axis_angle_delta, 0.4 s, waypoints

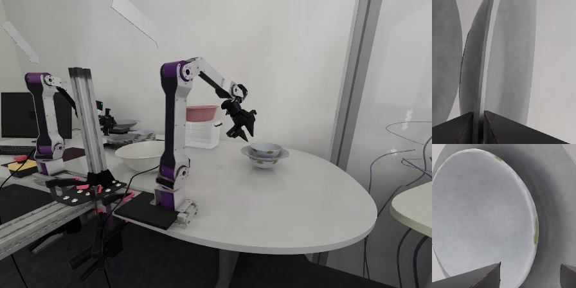R 398 -437 166, 43 -35 -83, -65 52 -56, 35. L 440 443 166, 89 31 -34, 32 11 94, 4. Camera -372 -583 348, 90 36 -27, 37 -93 0

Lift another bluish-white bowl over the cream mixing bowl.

right position: 0.0 0.0 0.0; rotation: -0.67 0.72 -0.16 0.1; gripper: 3.6
left position: -0.1 2.1 -5.2; rotation: -0.15 0.55 -0.82 4.3; gripper: 0.0
